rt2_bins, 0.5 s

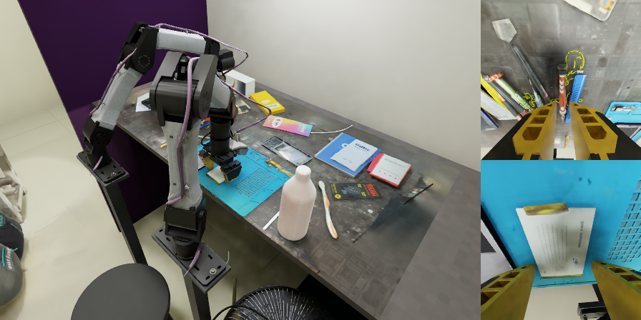R 233 -88 19, -8 -1 -100, -3 -100 2, 78. L 443 186 54, -1 1 -100, 4 -100 -1, 18. Camera -199 -588 621, 56 53 -64, 69 -72 1

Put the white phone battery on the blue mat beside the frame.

0 166 118 155 131 125 197 0 128 128 128 128 128 128 204
